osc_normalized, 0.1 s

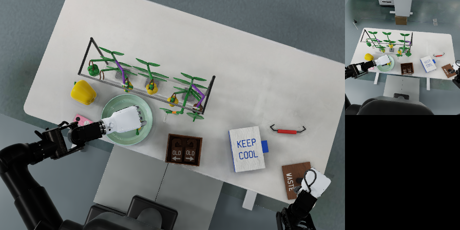R 402 -480 57, 7 16 -98, 90 -43 0, 71, tips -27 103 191, -28 191 205, -38 125 157, -59 130 148, -79 136 140. L 384 175 72, 6 -22 -97, 60 -77 22, 40, tips 9 110 197, 11 183 203, 23 127 151, 45 133 146, 66 138 140. Camera 279 -9 1560, 12 5 -99, 35 -94 0

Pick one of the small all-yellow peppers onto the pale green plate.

[0.000, 0.000, 0.000, 0.000, 0.000, 0.000, -0.58, 0.000, 0.000, 0.000, 0.000, 0.000, 0.000, 0.000, 0.000, 0.000, 0.000, 0.000, 0.000, 0.000, 0.000, 0.000, -0.030, 0.031, -0.048, 0.139, -0.016, -0.175, 0.56, 0.000, 0.000, 0.000, 0.000, 0.000, 0.000, 0.000, 0.000, 0.000, 0.000, 0.000, 0.000, 0.000, 0.000, 0.000]
